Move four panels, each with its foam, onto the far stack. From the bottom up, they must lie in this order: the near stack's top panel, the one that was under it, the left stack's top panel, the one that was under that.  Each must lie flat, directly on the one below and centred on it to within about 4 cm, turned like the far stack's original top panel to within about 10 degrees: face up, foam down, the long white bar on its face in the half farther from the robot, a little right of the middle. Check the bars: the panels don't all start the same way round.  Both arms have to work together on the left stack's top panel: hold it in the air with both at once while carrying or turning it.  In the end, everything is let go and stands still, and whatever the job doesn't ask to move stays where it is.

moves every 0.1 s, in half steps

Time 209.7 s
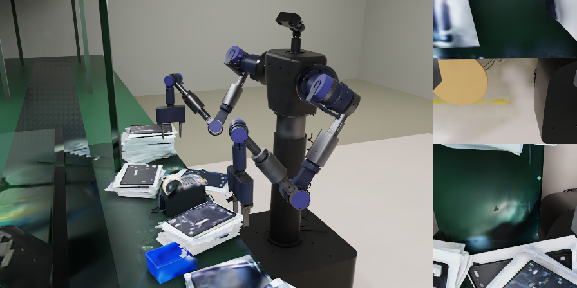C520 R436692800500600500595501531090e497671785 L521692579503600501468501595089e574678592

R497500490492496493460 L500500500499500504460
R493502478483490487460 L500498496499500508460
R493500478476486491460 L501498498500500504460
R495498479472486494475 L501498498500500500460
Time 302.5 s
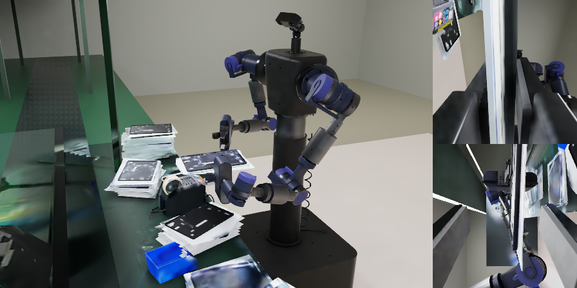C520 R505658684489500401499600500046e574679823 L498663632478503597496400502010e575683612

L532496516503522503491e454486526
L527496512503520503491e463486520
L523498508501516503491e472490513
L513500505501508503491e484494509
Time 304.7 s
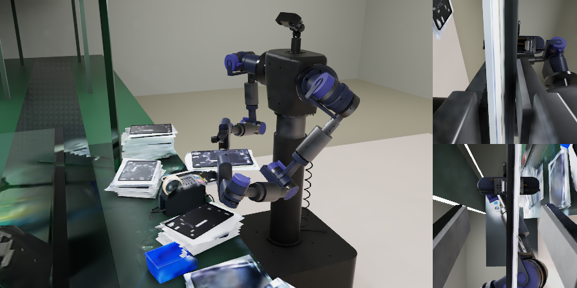C520 R504659673489501401499600501046e559685822 L503662634490501600499400501010e568680617

R488520417e467504434
R494506457e483502466
R499500491
hold
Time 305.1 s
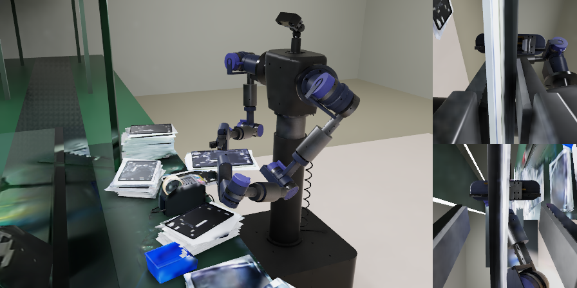C520 R503662663489500401499600500046e555685814 L503662634490501600499400501010e568680617

hold
hold
R500500500498498499460
R500500500500498500460
R500500500500500500473
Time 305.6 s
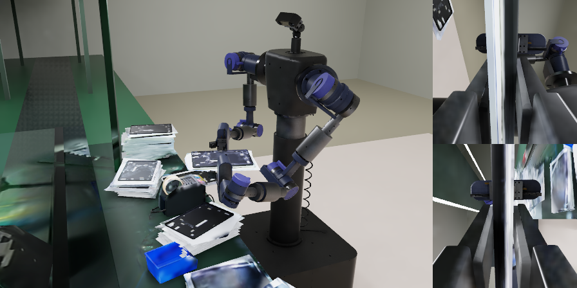C520 R503662663490500401500600500011e554685814 L503662634490501600500400501010e568680617

R498500499500500500490
R500500500500500500490
R500500500500500500490
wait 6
L500500500500500500537
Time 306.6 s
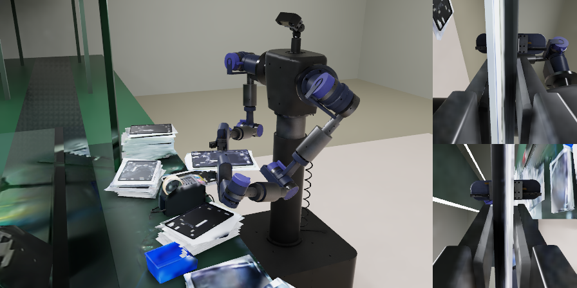C520 R503662663490501401499600501010e554685814 L503662634490501600499400500017e568680617

L500500500500500500537
R500498500499500497491 L501502498499500502522
R500500500498500499491
R500500500500500500491
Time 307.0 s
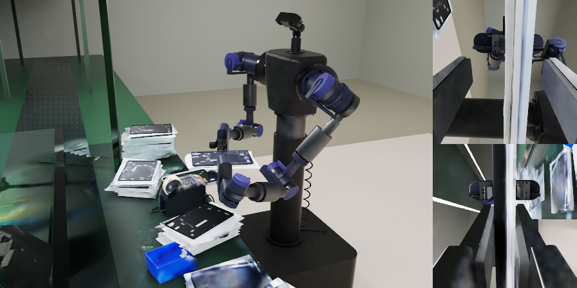C520 R503662663490500401499600500010e554685814 L503662634490500600499400500046e568680617

hold
hold
L500500489
L502500477
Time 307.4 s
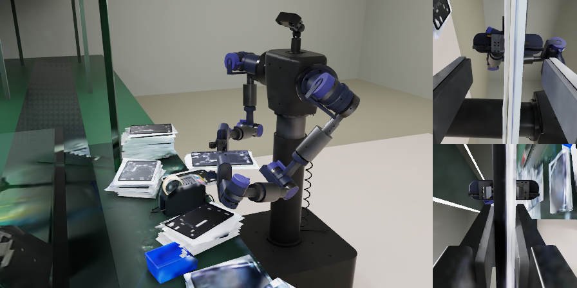C520 R503662663490501401499600501010e554685814 L503662633490500600499400500046e568680616

L503500475
L503500474
L503500474
L503500475
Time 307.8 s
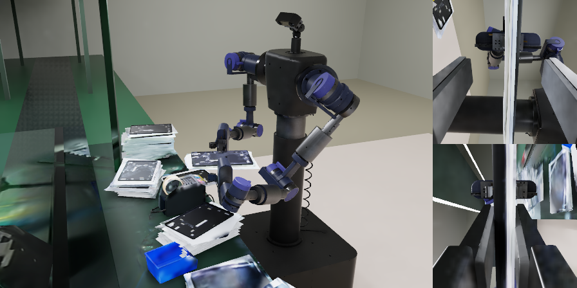C520 R503662663490501401499600501010e554685814 L503662628490500600499400500046e567680612

L501500485
L500498487
L502496484
L502496482
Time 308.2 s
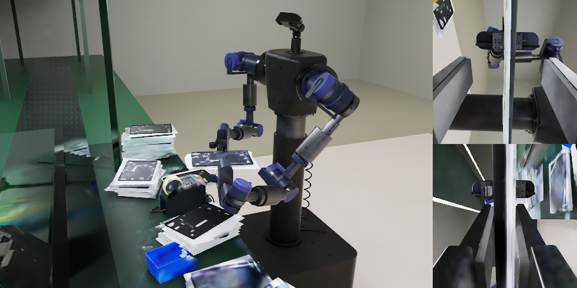C520 R503662663490501401499600501010e554685814 L504661624490500600499400500046e566679609

L501498485
L501480473
L503460456e493488455
L501474473e499494468
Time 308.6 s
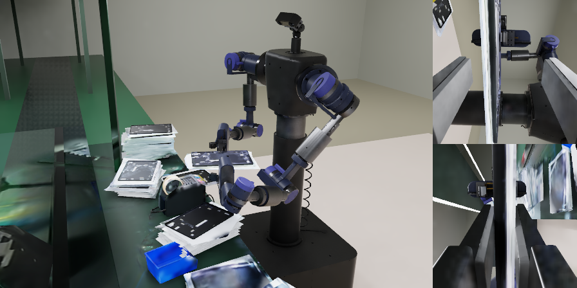C520 R503662663490501401499600501010e554685814 L504657618490500600499400500046e565678604

L503496492
hold
hold
R494500500500502500491e500500500
R477500500498508499491e500500500
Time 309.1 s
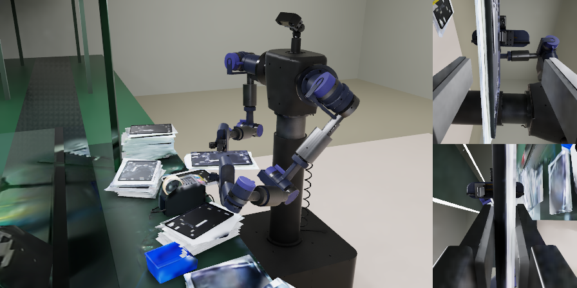C520 R501662663488500401499600501010e554685814 L505656617490500600499400500046e565678602

R454502502496516499491e498500499
R433504507494524498491e498500499
R414506513494530498491e496500499
R400512523494534498491e495500496
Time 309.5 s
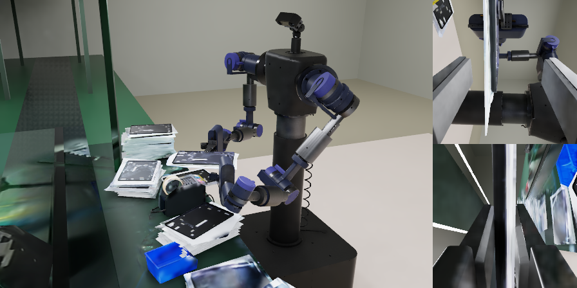C520 R485663665469497405500600496010e554685814 L505656617490500600499400500046e565678602

R389518534494540498491e497500497
R383524546496544499491e495500496
R380528560496548499491e495500496
R384536570499548497491e495500496
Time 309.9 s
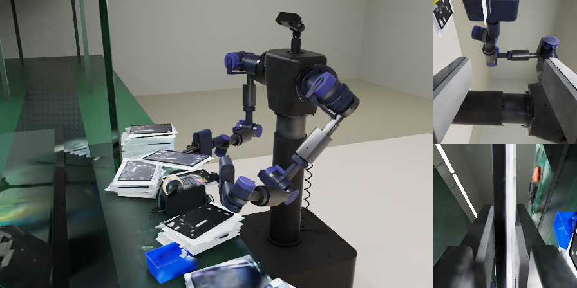C520 R459669676438494421499600493010e553686813 L505656617490500600499400500046e565678602

R393540582503548499491e495500496
R401544594501550496491e495500496
R418544595503548497491e495500496
R431542596505544498491e494500498
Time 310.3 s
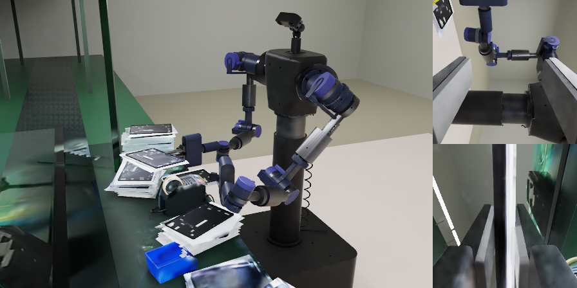C520 R440677694416497446499600495010e552686812 L505656617490500600499400500046e565678602

R445540593505538498491e496500499
R459534583504534500491e498500499
R471528568504528500491e496500499
R481520551504520500491e498500499
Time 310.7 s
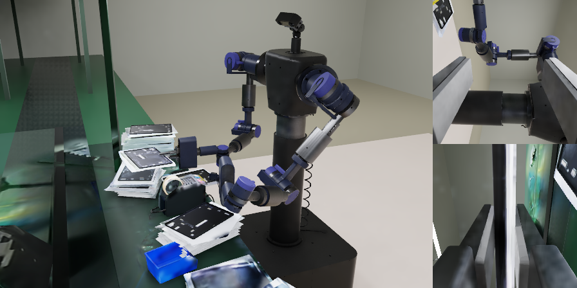C520 R430685714404499471500600499010e551686812 L505656617490500600499400500046e565678602

R491512531504510500491e500500500
R497504509e500500500
hold
hold
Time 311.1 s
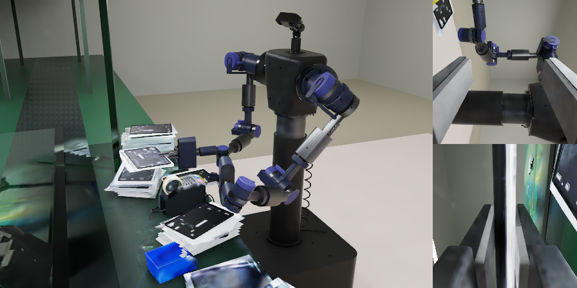C520 R429686716404500473500600501010e551686811 L505656617490500600499400500046e565678602

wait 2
R491506507498506499491e493500489
R466524522499520497491e476500468
R444538537499536497491e455498443
R440538546498544499491e444492426
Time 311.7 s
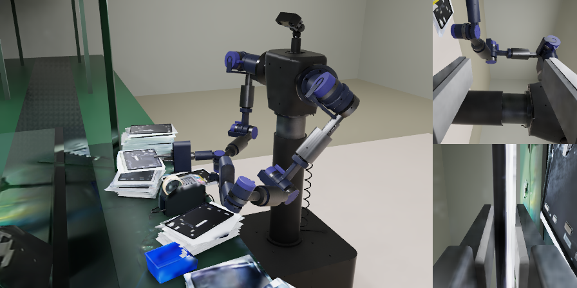C520 R422691721401501488501600500010e546686805 L505656617490500600499400500046e565678602

R450528548502544501491e444488426
R466514541501538503491e451486437
R483504523501524503491e468490458
R493498506499508502491e488496485
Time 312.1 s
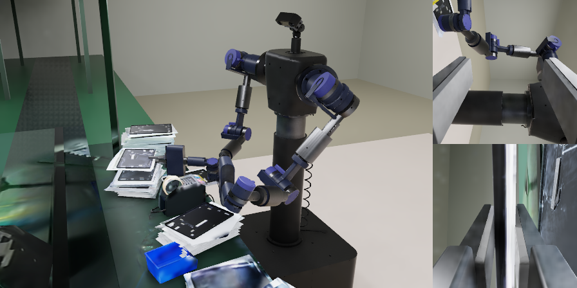C520 R414696730401500516500600501010e536683792 L505656617490500600499400500046e565678602

hold
hold
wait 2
R503510499500500496491
R506520496499500491491
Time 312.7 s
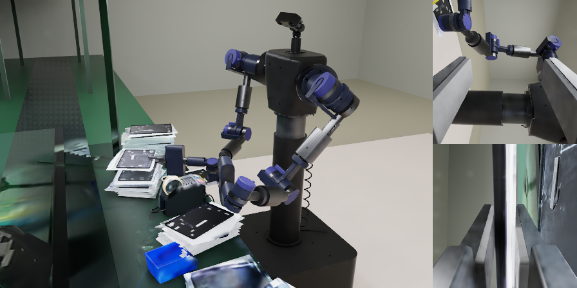C520 R414696730401501516501600500010e536683792 L505656617490500600499400500046e565678602

R508522496498500489491
R507522498498498489491
R506522496498498489491e493504508
R506522496500500489491e487504506
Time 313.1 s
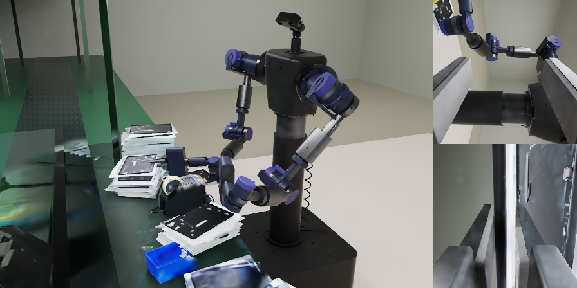C520 R416702729402511515511599498010e538683791 L505656617490500600499400500046e565678602

R503512497497500484527
R500504500496500477527
R502502501494500476514
R502504501494500475500e500498494
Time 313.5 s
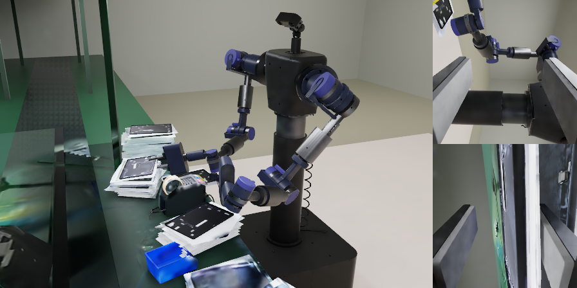C520 R416702730404524516524597497036e541682789 L505656617490500600499400500046e565678602

R503502499497500486500e489502500
hold
R511502500
R522502499
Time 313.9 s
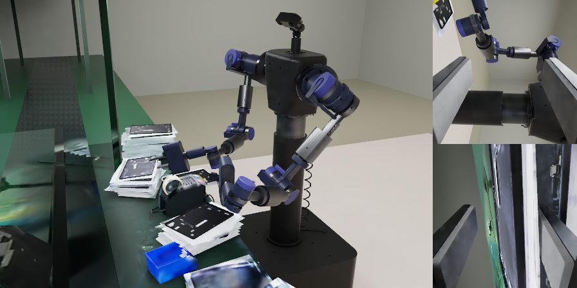C520 R417702729406530515530595495036e540682790 L505656617490500600499400500046e565678602

R527500497
R527500497e489508517
R525502496e482510521
R525502496
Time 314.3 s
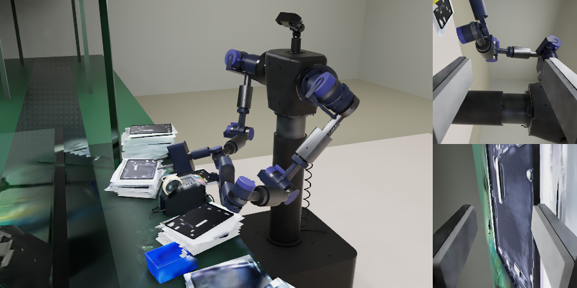C520 R423702728406530515530595495036e540683793 L505656617490500600499400500046e565678602

R531480497502500507500
R540462496502500511500
R549446488503498516500e497508520
R554436481504494518500e489510524
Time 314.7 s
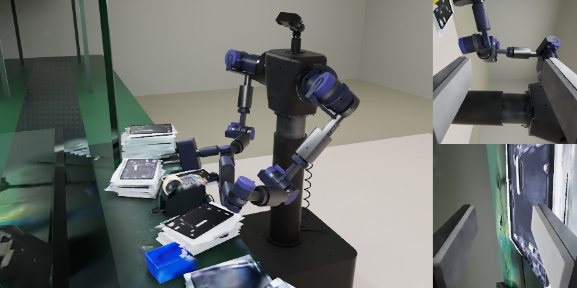C520 R433693726403521514521598497036e542684795 L505656617490500600499400500046e565678602

R557438461503486516500
R560446447500482511500
R563448444500482504500
R564448443500482500500e504500495
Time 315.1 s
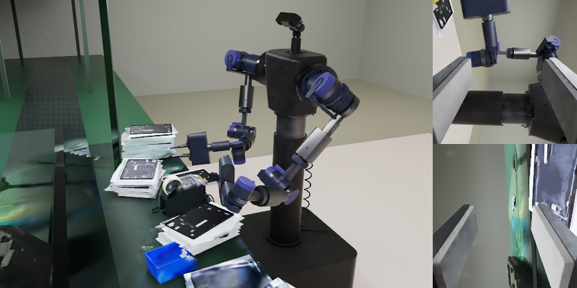C520 R446680716401514502514599500036e545684797 L505656617490500600499400500046e565678602

R562448442499482497500e497498490
R563448440499482497500
R535470468501492498500
R510492491
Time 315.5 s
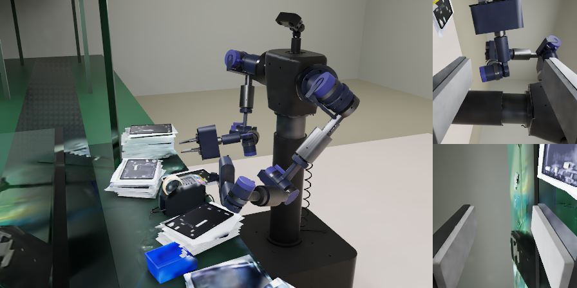C520 R456671706401515493515599501036e547683795 L505656617490500600499400500046e565678602

Re491502501
Re490502503
hold
hold
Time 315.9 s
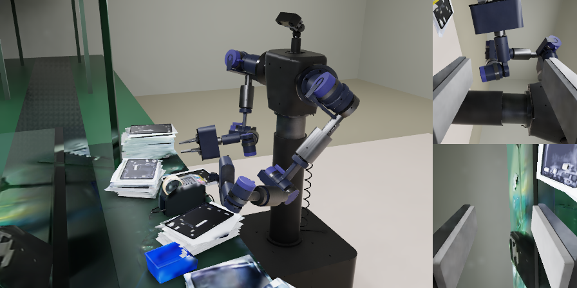C520 R456672706401515493515599501036e546684794 L505656617490500600499400500046e565677602

hold
L489504500497498497500e498498493
L462516499490494488500e499494480
L432534494479486477500e501490462
L407558487467478469500e506488449
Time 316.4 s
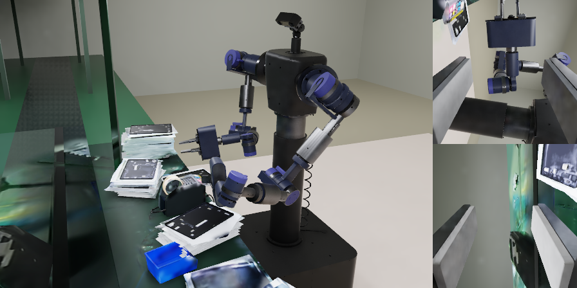C520 R456672706401515493515599502036e546684794 L493662617484513598486402511046e566676597

L392586475457470467500e510484440
L389612455450466469500e512480434
L395626433443464475500e510476433
L408628415439466482500e510474438
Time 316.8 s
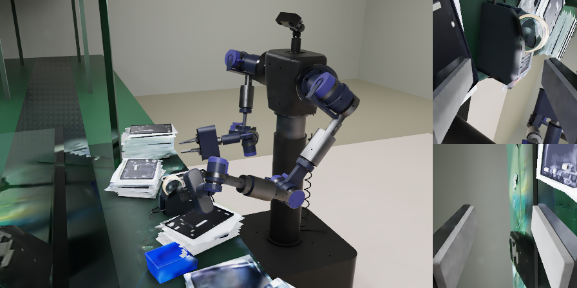C520 R456672706401515493515599502036e546684794 L470686606467554578460418540046e567672584

L425616402441472487500e508474443
L444596405447478493500e507476453
L461568420460486498500e508482467
L480538450477492500500e503488480
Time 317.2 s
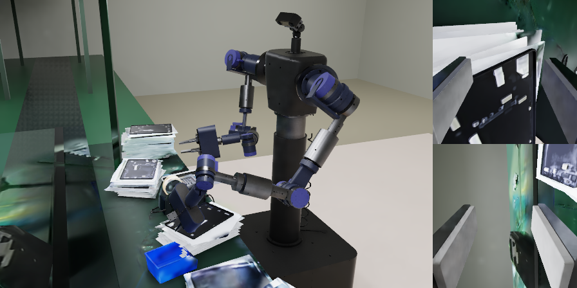C520 R456672706401515493515599502036e546684794 L458704588461577549449437559046e569668575

L494514481491498501500e503496492
L500504496
hold
hold
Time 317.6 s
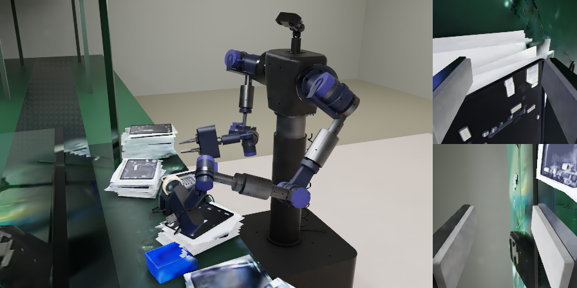C520 R456672706401515493515599502036e546684794 L458705587460579547449438560046e569667574

hold
hold
L500508500500500500460
L499518497498500499460
L497520497501500498473
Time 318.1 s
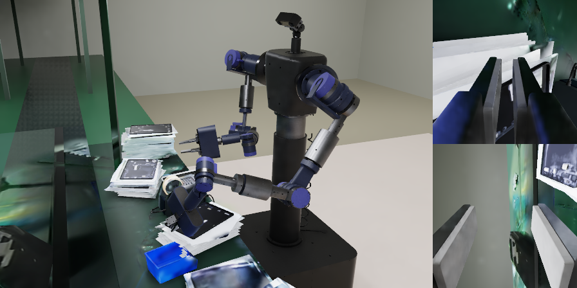C520 R456672706401515493515599502036e546684794 L458707586460579547449438560007e569667574

L497520497500500500492
L499512497
hold
L500506500
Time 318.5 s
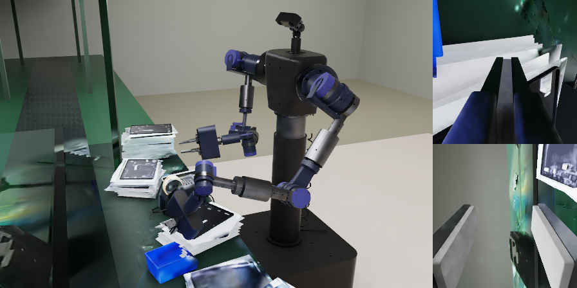C520 R456672706401515493515599502036e546684794 L458710585460579547449439560000e570667574

L499512502
L499516502
L500516500
L506508507
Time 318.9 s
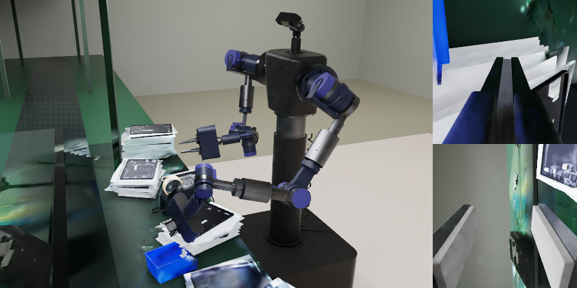C520 R456672706401515493515599502036e546684794 L458713585460579546449439561000e570668574

L513502516
L516502521
L516502521
L515500518
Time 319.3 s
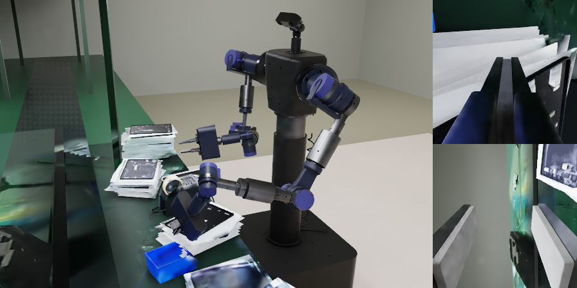C520 R456672706401515493515599502036e546684794 L460713589460579546449439560000e574670576

L515500518
L516502519
L516502519
L516502519
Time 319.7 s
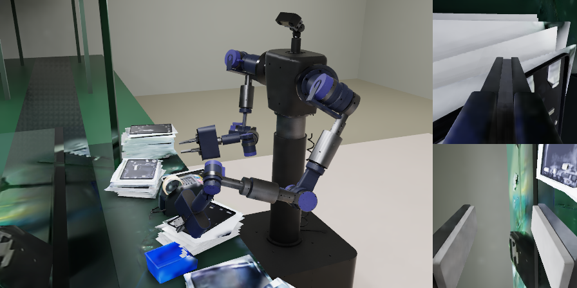C520 R456672706401515493515599502036e546684794 L463712592459579546449439561000e577672577

L516502519
L516502519
L518502521
L501478503
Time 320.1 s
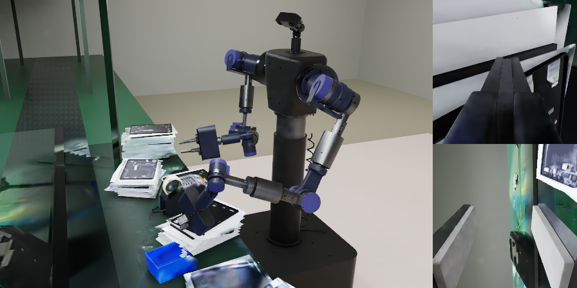C520 R456672706401515493515599502036e546684794 L467712596460579546449439560000e579674578

L484456481
L473440469
L469432467
L482460480
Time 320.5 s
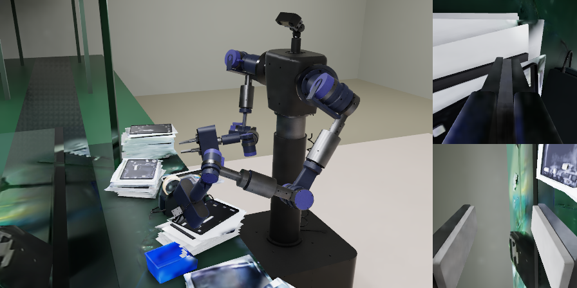C520 R456672706401515493515599502036e546684794 L462701591460579547450438561000e573669575

L496488494
hold
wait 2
R500498496496496505500e497502508
R505488476491488514500e494508521
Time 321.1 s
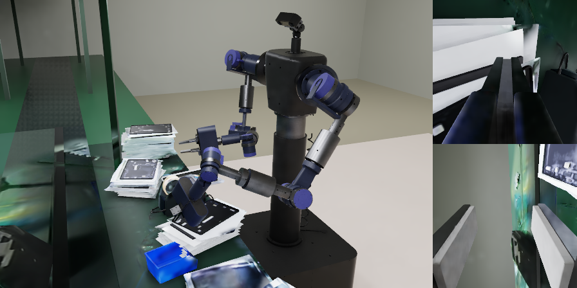C520 R455672706401514492514599500036e545684795 L461700591460579547450438560000e572669575

R515480454487476523500e489512534
R532484435485464529500e486514550
R554496424485454529500e482516560
R577512418487448523500e483514564
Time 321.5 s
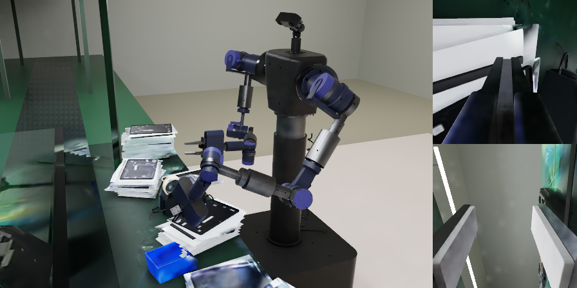C520 R465668690408490462495599488036e542687807 L461700591460579547450438560000e572669575

R592534423492446516500e485510563
R596548437498450510500e487508559
R582552458502460505500e489506547
R551536476501476503500e494502528
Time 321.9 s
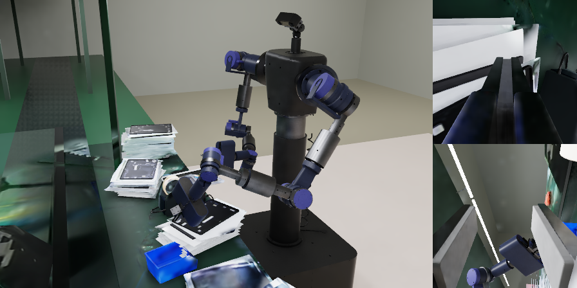C520 R483677678426483434493598483036e539689817 L461700591460579547450438560000e572669575

R520514492502492501500e497500509
R503502499
hold
hold
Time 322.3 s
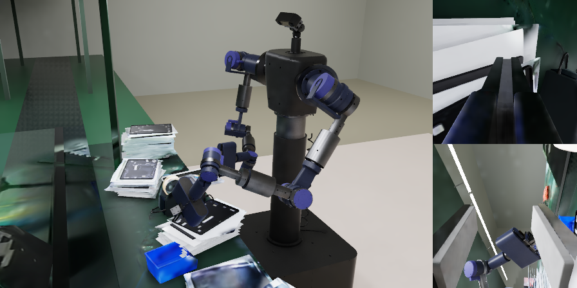C520 R485678677428484433493598484036e539689818 L461700591460579547450438560000e572669575

hold
R516514480502492501500e498500493
R557550432506476502500e498498478
R601598388513460500500e501496458
R625632380522452498500e501496451
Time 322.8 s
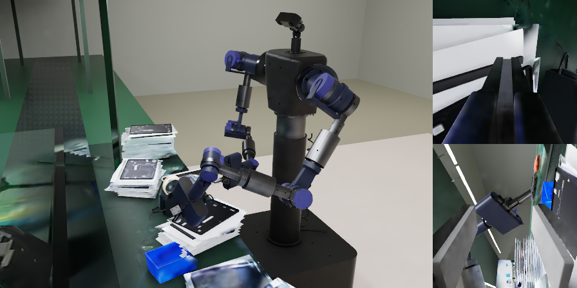C520 R496691664440488421496599488036e539688814 L461700591460579547450438560000e572669575

R616638404525456496500e499494457
R576598445518472496500e498496470
R530540481508490501500e500498487
R505506498
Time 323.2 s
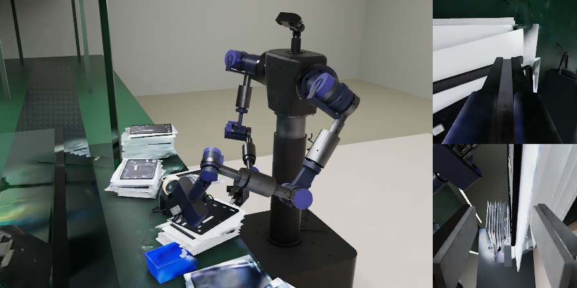C520 R513711651459500409499600501036e539688808 L461700591460579547450438560000e572669575

hold
hold
hold
R495504492 L497494508502500501540
R488510485 L496488518505500504540
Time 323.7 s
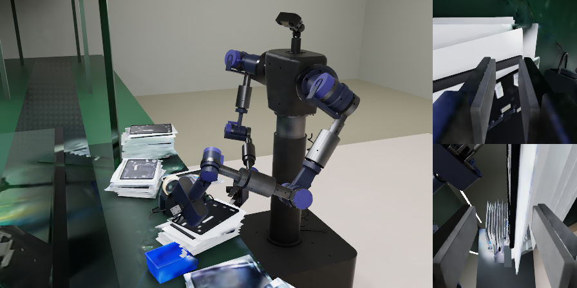C520 R513712650459500409500600500036e538687806 L461699591459578547450438560026e572669575

R485508482 L496486518505500504531
R486506480 L496486516503500503509
R488502481 L495484519503500503500
R492498480 L495484519505500504500
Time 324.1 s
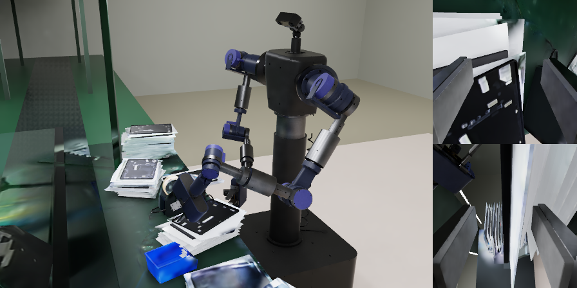C520 R510713646459500409499600500036e536687802 L461696595458576549451435558045e572670576

R492498480 L496486518505500504500
R491500479 L496486518503500503500
R491500478 L494484517504500506500
R491498478e504494478 L494484517504500506500
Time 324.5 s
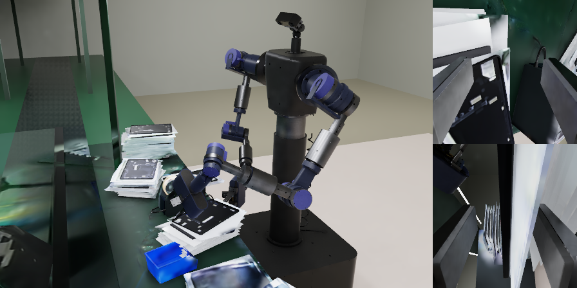C520 R508714642459500409499600501036e534686798 L460693598455573551453432556045e572670577

R494498487500500500464e509496488 L496486518503500503500
R499498497500500500464 L496486518503500503500
R500500500500500500483 L496484518505500504500
R500500500500500500493 L496484518505500504500
